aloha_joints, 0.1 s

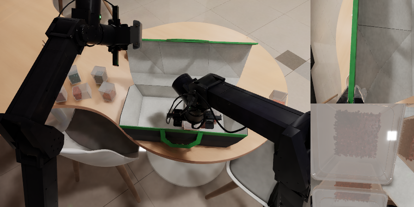R joints 33 114 91 -58 6 36, 357 -97 55, 14 -2 -99, -8 -100 1, 59. L joints -15 125 137 -50 24 84, 563 103 267, 58 -55 -59, -68 6 -73, 5. Camera 0 -1 704, 57 4 -82, 2 -100 -4
[-0.258, 2.189, 2.399, -0.864, 0.426, 1.463, 0.06, 0.573, 1.983, 1.588, -1.020, 0.099, 0.631, 0.68]

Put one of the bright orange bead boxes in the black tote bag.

[-0.258, 2.189, 2.399, -0.864, 0.426, 1.463, 0.00, 0.577, 1.929, 1.668, -1.123, 0.115, 0.632, 0.78]
